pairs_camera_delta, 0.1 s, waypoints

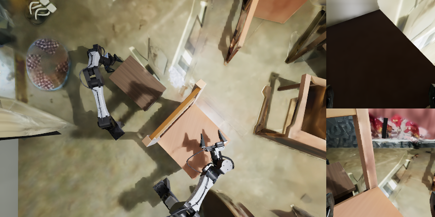R 266 144 1056, -22 -96 18, 98 -22 3, 98. L -363 -340 1493, 63 14 77, 64 -66 -40, 98. Camera 1667, 0 -8 -100

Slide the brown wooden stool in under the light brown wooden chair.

R: position x=+0 y=+0 z=-1 rotation rx=-0.2 ry=-0.3 rz=+0.1 | L: position x=+10 y=+12 z=+22 rotation rx=+0.0 ry=+4.4 rz=+0.1 grip=+1
